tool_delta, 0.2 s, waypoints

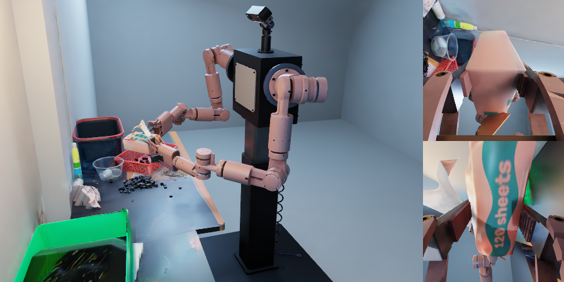R -273 566 1563, -39 18 -90, 4 98 18, 53. L -272 574 1515, -74 -8 67, -4 -99 -16, 43. Base. Camera 852, 0 34 94, 100 0 0

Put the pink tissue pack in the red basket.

R500500500500500500458 L502501499500500500457 B500500500
